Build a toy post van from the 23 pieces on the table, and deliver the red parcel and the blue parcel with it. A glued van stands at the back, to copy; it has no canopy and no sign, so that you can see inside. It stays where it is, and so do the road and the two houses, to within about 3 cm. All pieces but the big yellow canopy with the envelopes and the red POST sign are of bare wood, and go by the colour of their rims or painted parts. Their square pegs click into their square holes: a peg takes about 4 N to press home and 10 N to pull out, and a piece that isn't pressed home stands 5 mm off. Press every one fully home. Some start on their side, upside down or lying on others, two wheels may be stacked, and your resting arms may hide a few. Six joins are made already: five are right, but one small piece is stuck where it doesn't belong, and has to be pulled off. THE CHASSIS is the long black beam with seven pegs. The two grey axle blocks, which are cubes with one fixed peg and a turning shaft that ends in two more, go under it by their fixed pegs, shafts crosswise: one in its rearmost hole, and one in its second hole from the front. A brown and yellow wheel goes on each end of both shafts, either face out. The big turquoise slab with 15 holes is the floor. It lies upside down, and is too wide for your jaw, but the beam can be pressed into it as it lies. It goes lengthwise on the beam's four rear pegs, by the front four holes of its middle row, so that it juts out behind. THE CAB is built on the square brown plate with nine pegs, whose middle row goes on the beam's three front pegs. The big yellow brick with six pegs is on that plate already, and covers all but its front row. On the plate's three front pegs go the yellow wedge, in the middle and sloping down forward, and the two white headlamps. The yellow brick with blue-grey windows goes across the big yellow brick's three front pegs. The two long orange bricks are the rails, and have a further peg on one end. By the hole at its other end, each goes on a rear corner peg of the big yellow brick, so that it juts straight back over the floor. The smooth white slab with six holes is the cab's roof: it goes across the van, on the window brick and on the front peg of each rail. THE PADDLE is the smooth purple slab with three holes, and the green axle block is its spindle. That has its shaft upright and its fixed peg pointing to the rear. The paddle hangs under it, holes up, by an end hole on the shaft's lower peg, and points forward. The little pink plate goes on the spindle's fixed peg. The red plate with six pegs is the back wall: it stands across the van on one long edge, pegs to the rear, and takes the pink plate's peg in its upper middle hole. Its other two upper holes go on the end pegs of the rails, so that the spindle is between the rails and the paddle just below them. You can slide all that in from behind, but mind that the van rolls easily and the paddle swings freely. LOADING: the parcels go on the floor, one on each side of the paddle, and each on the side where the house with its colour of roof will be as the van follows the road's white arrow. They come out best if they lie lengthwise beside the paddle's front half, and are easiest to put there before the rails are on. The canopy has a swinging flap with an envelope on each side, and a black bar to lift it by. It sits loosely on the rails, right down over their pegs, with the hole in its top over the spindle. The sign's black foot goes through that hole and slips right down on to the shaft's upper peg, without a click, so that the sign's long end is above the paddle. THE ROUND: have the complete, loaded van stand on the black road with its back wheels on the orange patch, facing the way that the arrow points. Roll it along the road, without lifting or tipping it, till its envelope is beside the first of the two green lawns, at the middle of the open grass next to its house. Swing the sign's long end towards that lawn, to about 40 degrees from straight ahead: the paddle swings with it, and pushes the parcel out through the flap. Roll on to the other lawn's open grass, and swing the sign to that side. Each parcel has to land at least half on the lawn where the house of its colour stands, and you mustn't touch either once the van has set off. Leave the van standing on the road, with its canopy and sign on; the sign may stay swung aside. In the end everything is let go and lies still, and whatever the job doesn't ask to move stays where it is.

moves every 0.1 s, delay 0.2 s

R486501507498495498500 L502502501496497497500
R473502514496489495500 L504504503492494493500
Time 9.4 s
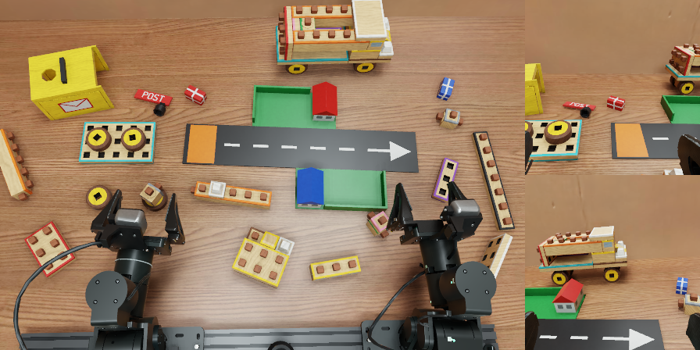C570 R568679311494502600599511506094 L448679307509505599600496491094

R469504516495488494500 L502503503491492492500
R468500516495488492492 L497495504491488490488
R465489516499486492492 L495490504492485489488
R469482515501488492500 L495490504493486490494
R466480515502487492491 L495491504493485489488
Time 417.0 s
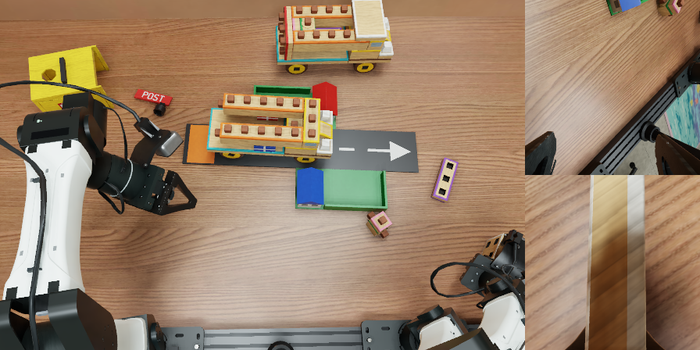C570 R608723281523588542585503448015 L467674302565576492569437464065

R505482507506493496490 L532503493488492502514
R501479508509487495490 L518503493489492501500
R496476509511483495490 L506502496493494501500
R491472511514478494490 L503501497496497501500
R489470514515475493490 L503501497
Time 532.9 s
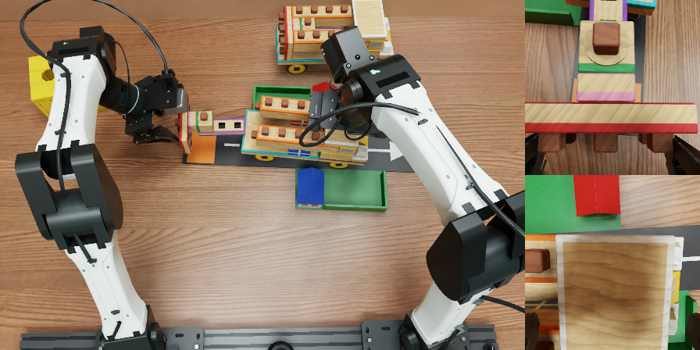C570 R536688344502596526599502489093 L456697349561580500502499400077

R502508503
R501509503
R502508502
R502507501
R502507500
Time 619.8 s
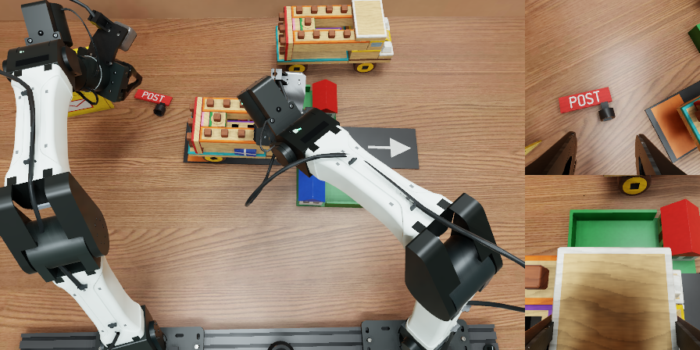C570 R508690348502579561600501495063 L434684368535581547588489453039

R492501505 L426509506497473509500
R495501505 L433509502496476509500
R495501506 L430509503496473509500
R493501506 L423509506496469509500
R496501505 L428510501496472509500
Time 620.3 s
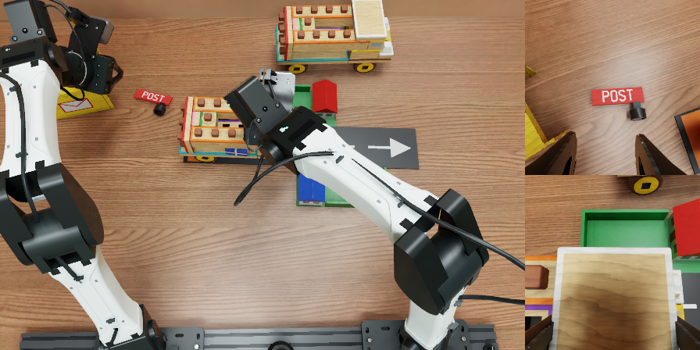C570 R503690349502579561600501495063 L423685373526582551594490468039

R499501505 L434509498496476509500
R500501505 L435508499497475509500
R500501506 L433507501497473509500
R500501506 L431509499496472509500
R500501505 L434509496496474509500
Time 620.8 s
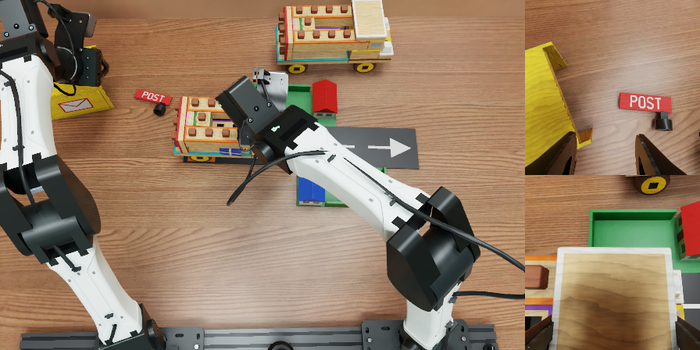C570 R501690349502579561600501495063 L415688377516584552598490485039

R501501505 L437508495496475509500
R502501505 L440507494497476509500
R503501505 L441506494497476509500
R503501505 L442506493497477509500
R503501505 L442505493497477509500
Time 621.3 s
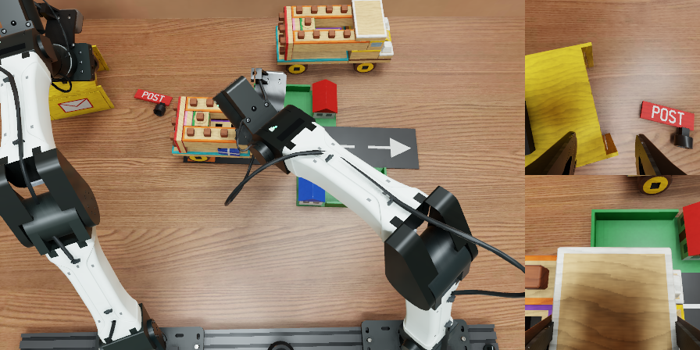C570 R500690349502579561600501495063 L409691379508585552600491499039

R503501505 L443506493497478509500
R503501505 L444505492497479509500
R504501504 L447504490497481509500
R503501503 L450503489498483509500
R503501503 L451501488498485509500
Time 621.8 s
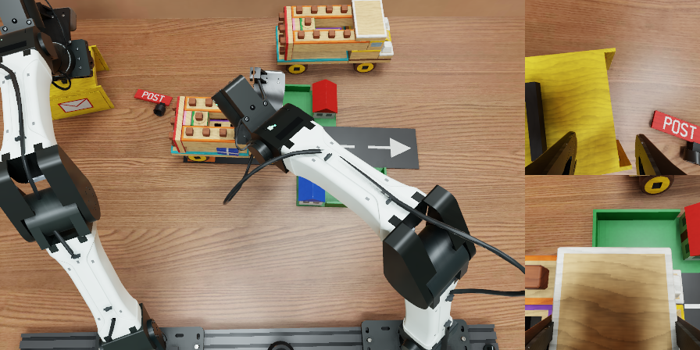C570 R500690349502580560600501495063 L406692381503586551599491509039

R502501502 L452501488498486509500
R502501502 L453502488498486509500
R502501502 L458501489498487508500
R502501502 L470502491497491507500
R502501502 L483502495498494505500
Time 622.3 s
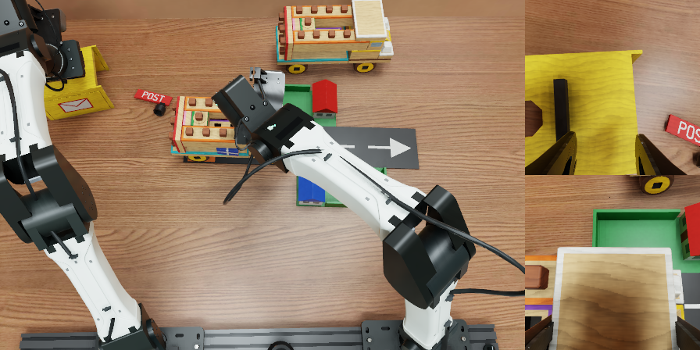C570 R500690349502580560600501495063 L397692379495586551598495518039

R502501502 L492501498498497504500
R502501502 L497501499
R502501501
R503501501
R503501501
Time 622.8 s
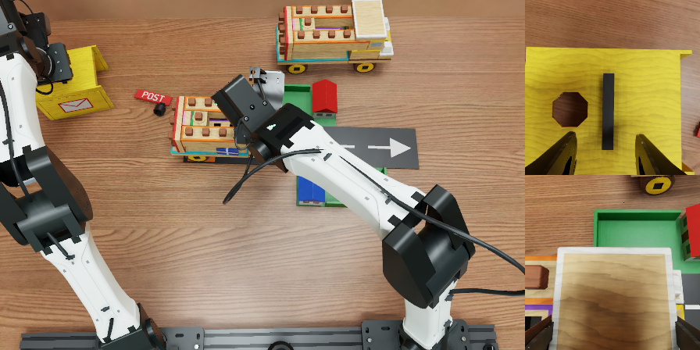C570 R499690349502580560600501495063 L393693378489587549597500523039

R503501501
R503501501
R503501501
R503501500
R501498500
R500496500500500500490
R500493500
R500490500
R502489502
R505489504
R506489504
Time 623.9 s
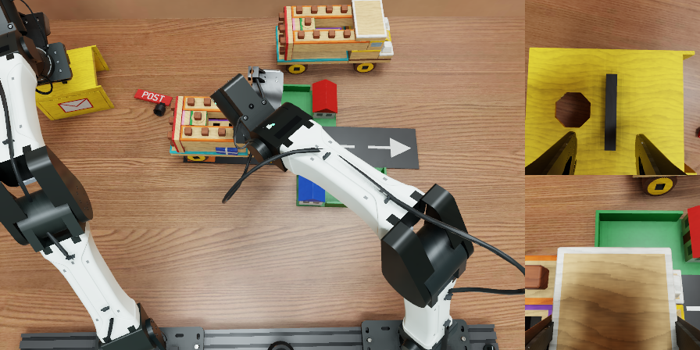C570 R499690349502580560600501496063 L393693378489586549597500523039

R508489506
R509489507
R509489507
R508489506
R507489505502502500490
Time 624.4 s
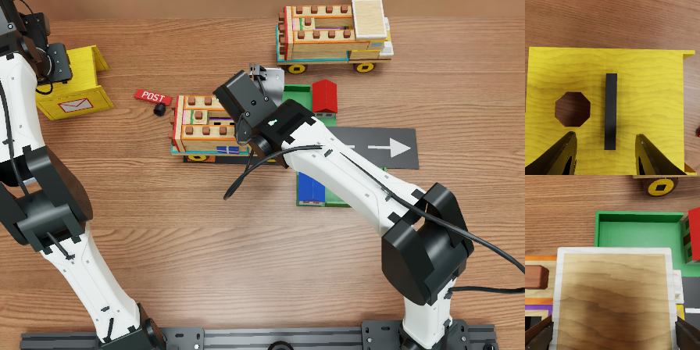C570 R500690350501581559600501497063 L393693378489587549597500523039

R506489504502502500490
R506489504503502500490
R505490503503502501490
R504490503503502500490
R504490503503502500490
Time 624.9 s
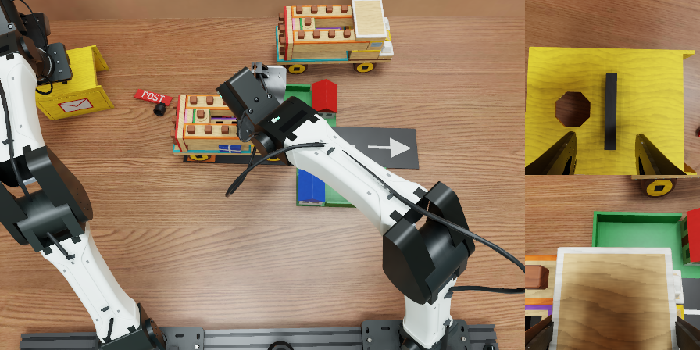C570 R500690351501581559600501497063 L393693378489587549597500523039

R504490503503502500490
R504491503503502500490
R503491502503502501490
R501491501
R499492500
R499492500
R499493500
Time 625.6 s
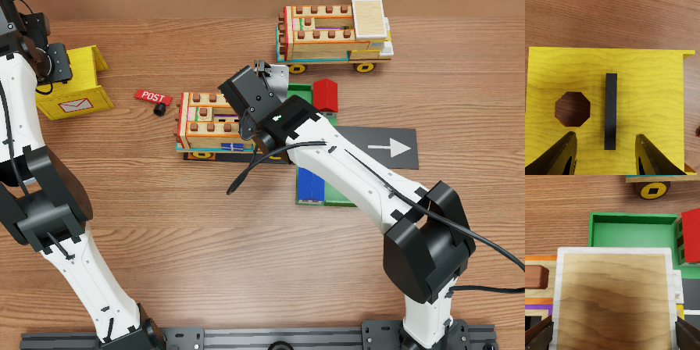C570 R502690352502581559600500496063 L393693378489587549597500523039

R499493500
R497494499
R496495498
R496495498
R497495498
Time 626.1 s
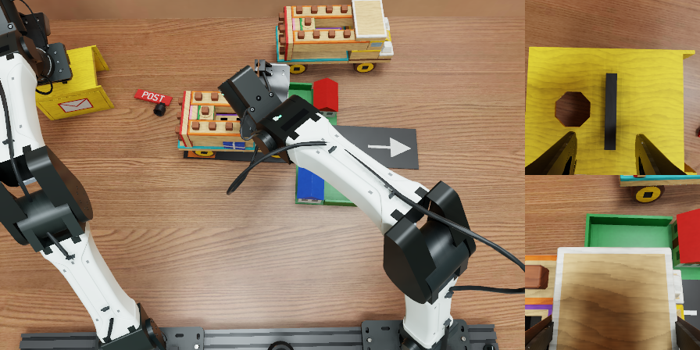C570 R503689352504580560600498495063 L393693378489587549597500523039

R497495498
R497496498
R497496498
R497496498
R496496499
R496496499
R496497499
R496497499
R496497499
R496501500500499501490
R497505500500500500490
R497505500
R498504500
R498504500500500499528
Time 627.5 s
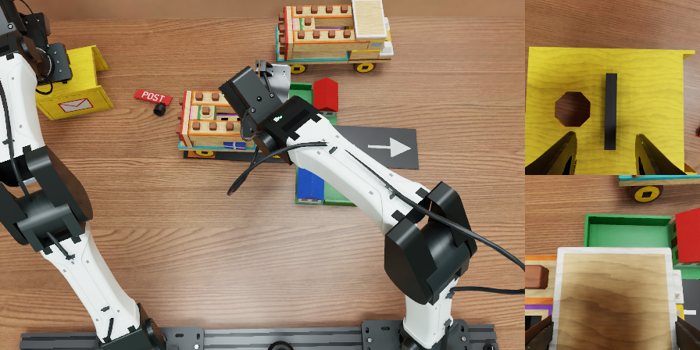C570 R503690352504580560600499495063 L393693378489587549597500523039

R498504500500500499528
R499507498498499498517
R498522496494498496500
R496529496493497495500
R496528496493497496500
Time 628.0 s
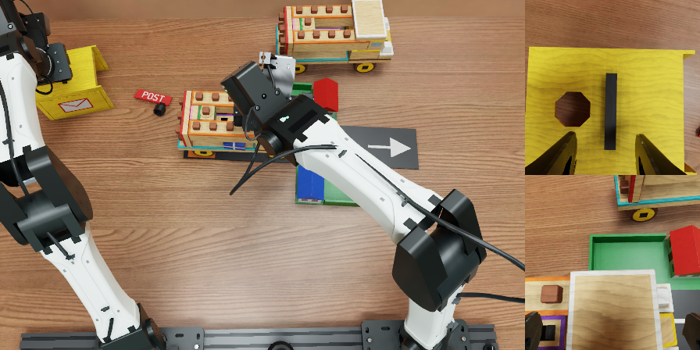C570 R503683353503575566600503492089 L393693378489587549597500523039

R496525495493498496500
R497517495494498497500
R496502494497498499500
R494491493
R493478484
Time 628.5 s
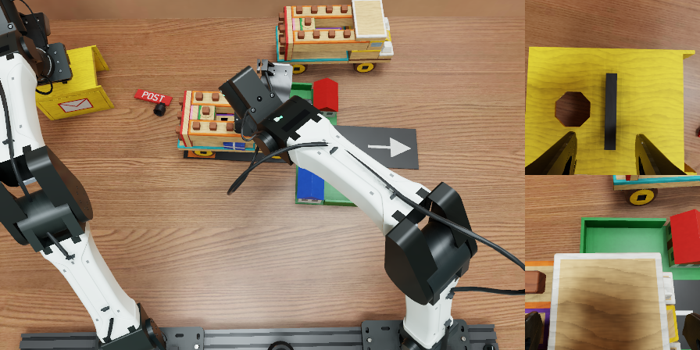C570 R504689352506579561600498493089 L393693378489587549597500523039

R491467476
R487461474504499503500
R485459474507498504500
R480466472511499505500
R478474469512500504500
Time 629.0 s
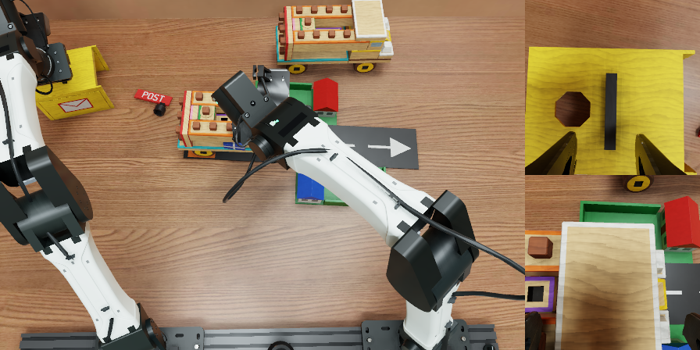C570 R501684344507581559600495495089 L393693378489587549597500523039

R484483472510501503500
R486502477509502502460
R488516482509503502460
R488520482508503501476
R490525486508502500460
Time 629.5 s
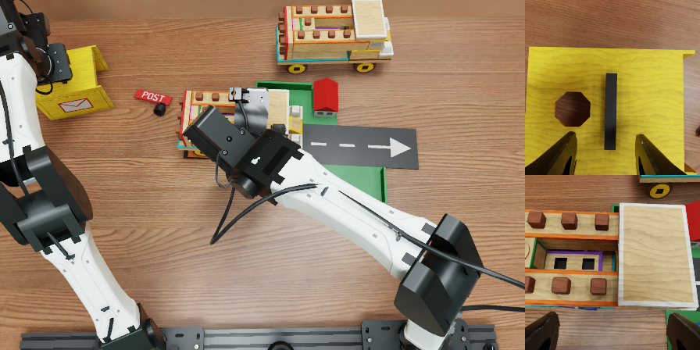C570 R492682335503573568600499497050 L393693378489587549597500523039

R492529493508502500460
R497534496506502498473
R500528496503502496492
R502528498501502496500
R501524500502501498500
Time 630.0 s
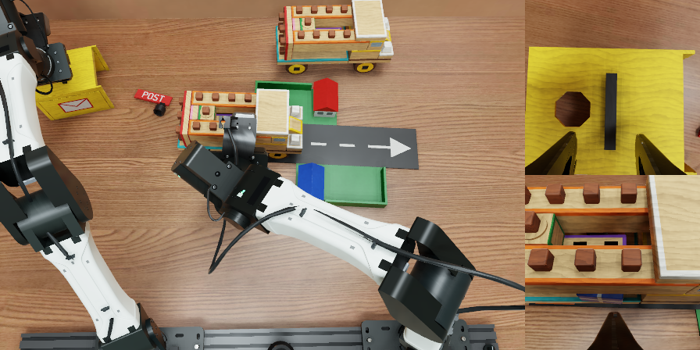C570 R487691332502567574600502496000 L393693378489587549597500523039

R501525500502501498500
R503525499501501496500
R503523498501500496500
R503520498501500496500
R503518498500500496500
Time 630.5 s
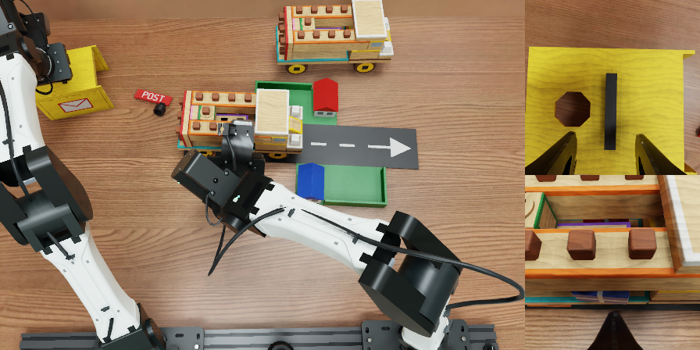C570 R486697334502565576600503495000 L393693378489587549597500523039

R503518498500500496500
R502518498501500497500
R503517498501500497500
R504515497500500496500
R504512496500500496500
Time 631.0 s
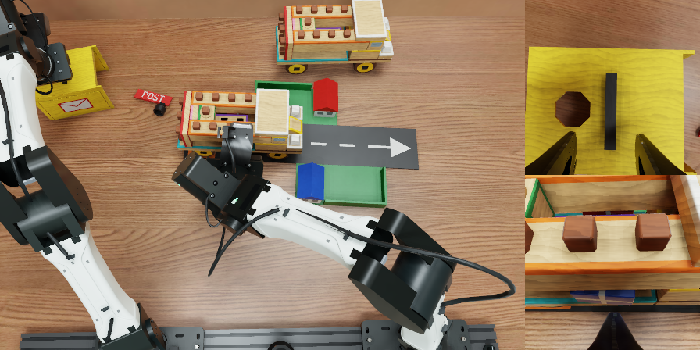C570 R485700335502564577600504494000 L393693378489587549597500523039

R504510496500499496500
R504510496500499496500
R504510496500499496500
R503507497500499497500
R501505497
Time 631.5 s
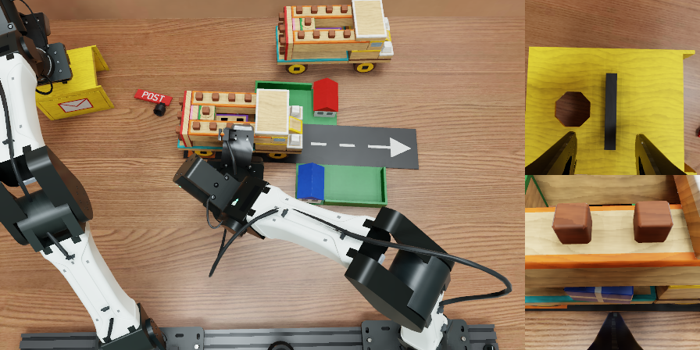C570 R486702334503564577600503494000 L393693378489587549597500523039

R500502498
hold
hold
hold
R499501504
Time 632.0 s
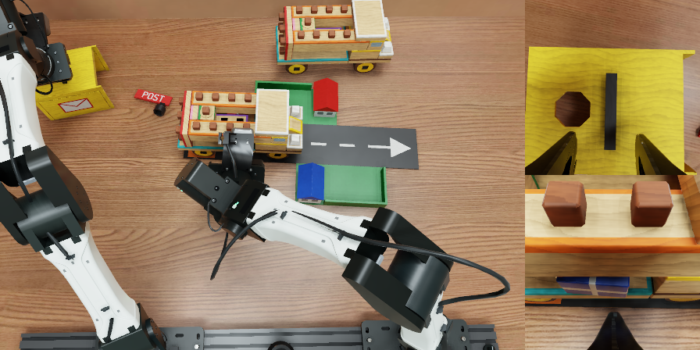C570 R487703334504564577600501495000 L393693378489587549597500523039

R498502507
R498501509
R498498510
R497494511
R496491512
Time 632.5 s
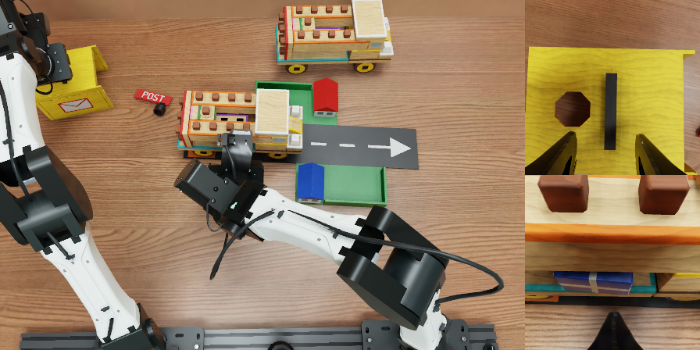C570 R487706334504565576600498496000 L393693378489587549597500523039

R496491513501501503500
R496490514501502503500
R496490514501502504500
R497490512501501504500
R499490512500501503500
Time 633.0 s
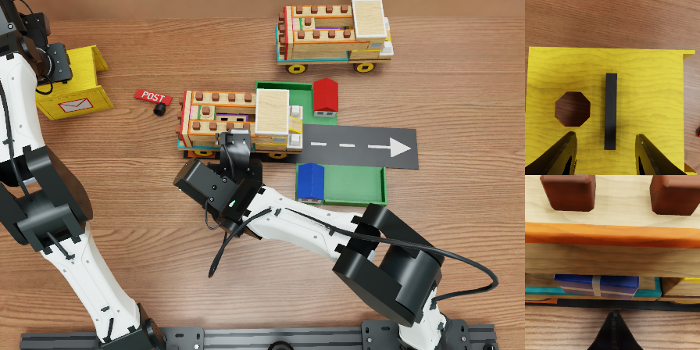C570 R486706335505564576600497496000 L393693378489587549597500523039

R498490511500501503500
R497490511500501504500
R497491509500501504500
R498492508500501503500
R498492508500501503500
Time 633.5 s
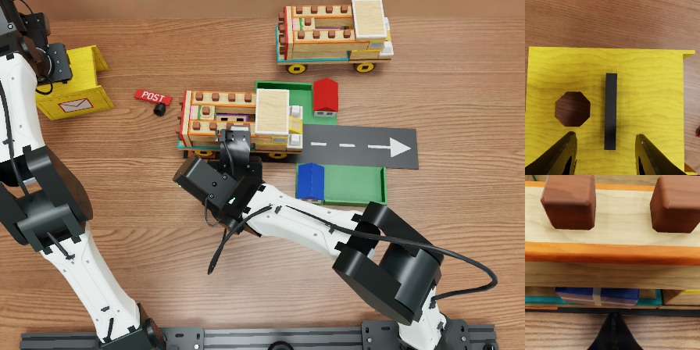C570 R486705336505564577600498496000 L393693378489587549597500523039

R498492508500501503500
R498494507
R499497504
hold
hold
hold
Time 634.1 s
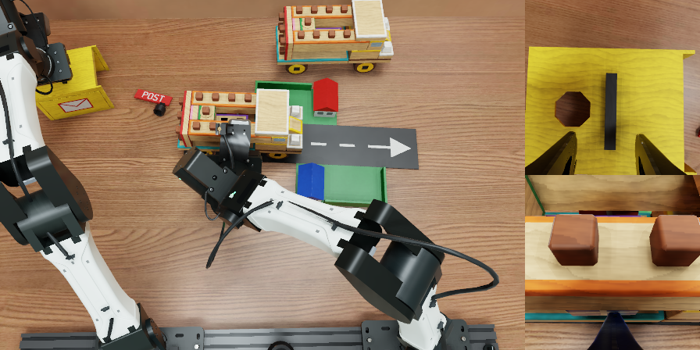C570 R485703338504564577600500495000 L393693378489587549597500523039

L502506503501501499500
L504512506501502499500
L505513506
L505518504
L504519504
L504519504
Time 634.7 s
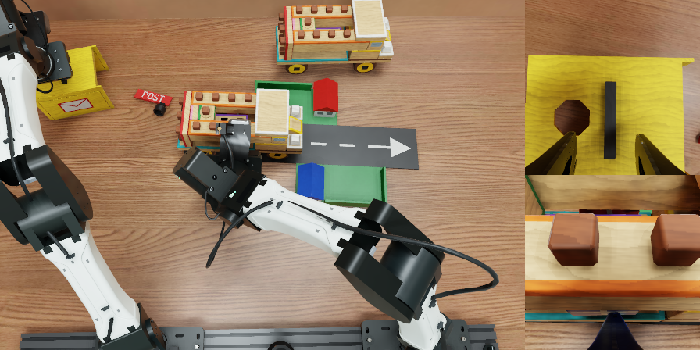C570 R485704338504564577600500495000 L393693380489585551597500522039

L504518505
L505512504
L504510505
L504508507
L503510508
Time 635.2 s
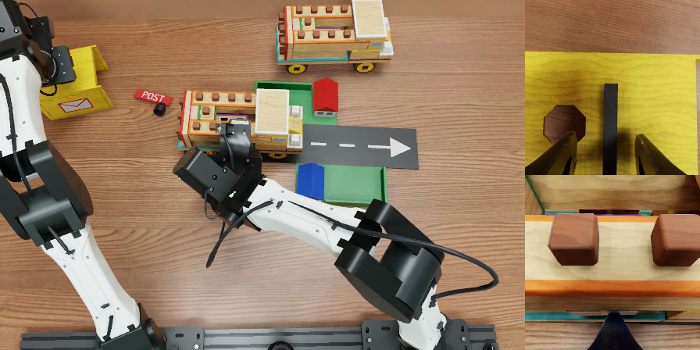C570 R485704338504564577600500495000 L392698381489586549597499522039

L503506508
L503500507
L504500506
L504500506
L504500506
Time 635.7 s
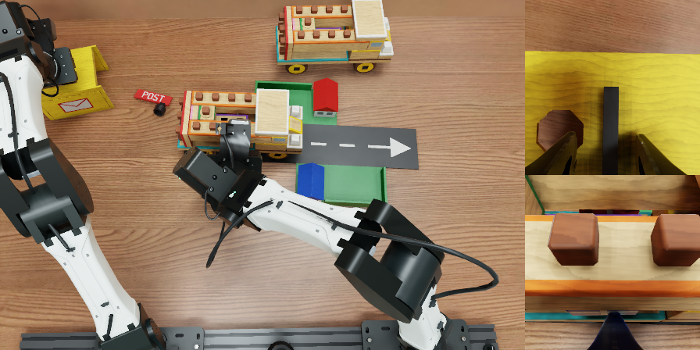C570 R485704338504564577600500495000 L392701381490587548597499522039

L504500505
L504500504
L503501502
L501501501
hold
hold
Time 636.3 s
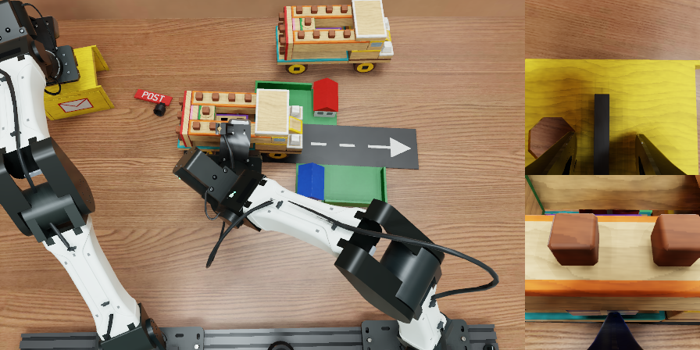C570 R485704338504564577600500495000 L393701383490586550598499521039

hold
L500501500499500500461
L500501500499500500461
L500501499500500500485
L500501498499500500492
L500501498499500500492
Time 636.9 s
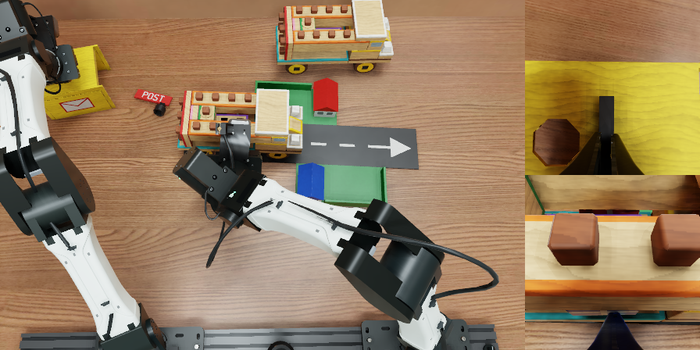C570 R485704338504564577600500495000 L393700383490586550598499521008

L500501498499500500492
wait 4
R500500497 L499494500
R500500495 L499486502
R499500489 L501476499
R499500484 L503469497503501501492
R504497480500502501500 L507458492504501501492
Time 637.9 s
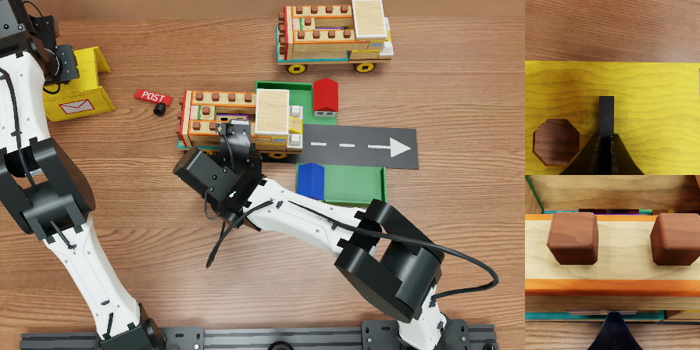C570 R486704338504565576600500495000 L394700382492588546598499521008

R507495475 L512446488505502502492
R510493476501503501500 L514438488507502502492
R519483477502504502500 L518432489509502503492
R525474477503506504500 L522433484509502502492
R530472477503506504500 L523438482507502502492
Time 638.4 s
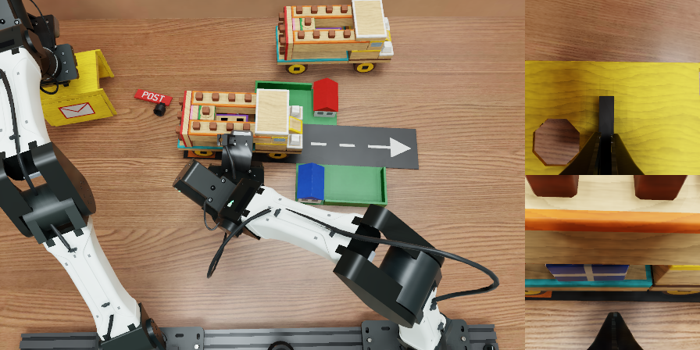C570 R490705331509567574600496492000 L398690377493589545598499518008

R532470482504506504500 L526443480507502502492
R535473485503506503500 L527447480506502501492
R536475487503506503500 L528450480506502501492
R539475490503506503500 L529451480506501501492
R543476493503507502500 L531453479506501501492
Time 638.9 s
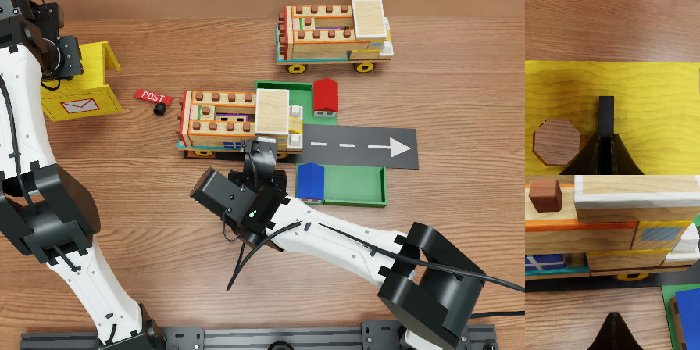C570 R500697326512566574599497487000 L408677370495589546599499514008

R543477494502507502500 L531456478506500501492
R543478493502507501500 L532458478506500502492
R543478491502506501500 L532461477505499502492
R542479491502506501500 L531463477505499502492
R529486492502504501500 L532466478505498502492
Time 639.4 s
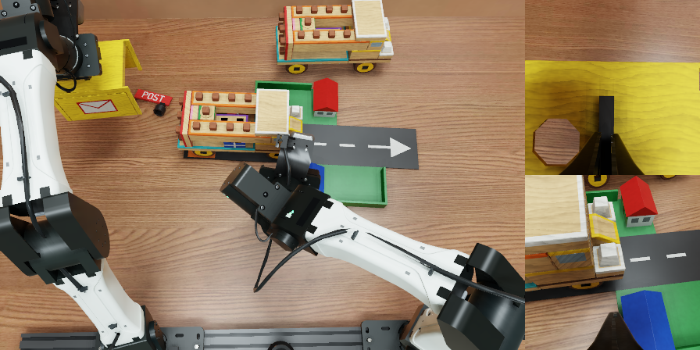C570 R515688324517565574598498479000 L422667363499588547600497508008

R516493494502502501500 L532468477505498502492
R509500494 L532470478505498502492
R509502495 L532472478505498501492
R508501495 L533474479505498501492
R508500495 L532476480505498501492
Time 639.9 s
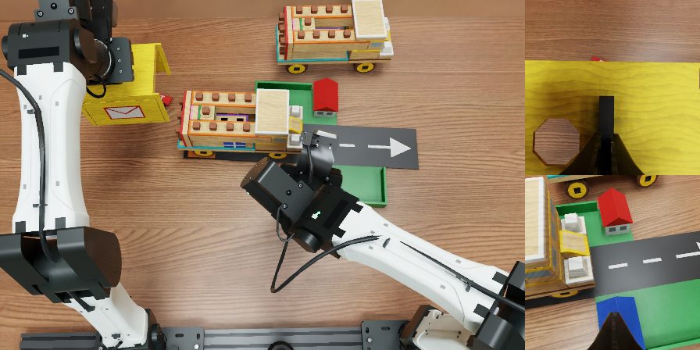C570 R521684323519565574597500476000 L438660357500588547600497504008

R505498497 L533478482505498501492
R503497499 L533481482505498501492
R502499499 L532483483505497501492
L533486486505498501492
L531489489505497501492
